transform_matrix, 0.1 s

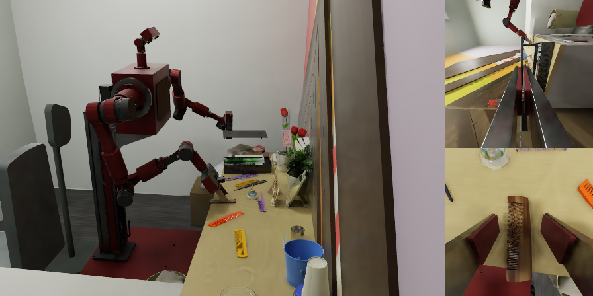R 394 -156 32, 57 6 -82, 10 -100 0, 52. L 362 502 138, 14 -99 -1, -1 1 -100, 2. Camera 564 -1837 882, -10 93 -34, 99 10 0
right matrix: 0.815 0.099 0.570 0.394 0.080 -0.995 0.059 -0.156 0.573 -0.003 -0.819 0.032; gripper: 0.052
left matrix: -0.990 -0.007 0.138 0.362 -0.138 0.009 -0.990 0.502 0.006 -1.000 -0.010 0.138; gripper: 0.002

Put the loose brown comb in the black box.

right matrix: 0.818 0.099 0.566 0.394 0.080 -0.995 0.059 -0.156 0.569 -0.003 -0.822 0.029
left matrix: -0.990 -0.007 0.138 0.363 -0.138 0.009 -0.990 0.502 0.005 -1.000 -0.010 0.138; gripper: 0.000
